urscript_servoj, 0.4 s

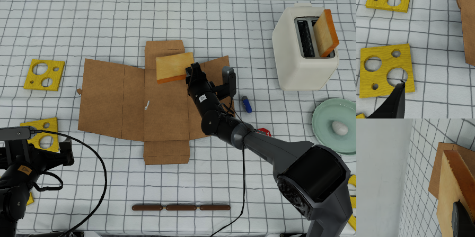R joints 39 112 -64 51 -28 51, 455 -23 118, 87 28 -40, -37 -16 -91, 13. L joints 8 39 -33 -3 42 2, 217 315 192, 71 6 -70, 9 -100 1, 100. Camera -2 7 857, 39 1 -92, 1 -100 0
servoj([0.6809, 1.9520, -1.1138, 0.8856, -0.4802, 0.8958]) # right
rq_move(221) # right
servoj([0.1321, 0.6818, -0.5812, -0.0563, 0.7321, 0.0341]) # left
rq_move(0) # left

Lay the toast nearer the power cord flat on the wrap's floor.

servoj([0.7847, 2.1039, -1.2274, 1.0753, -0.5501, 0.9496]) # right
rq_move(255) # right
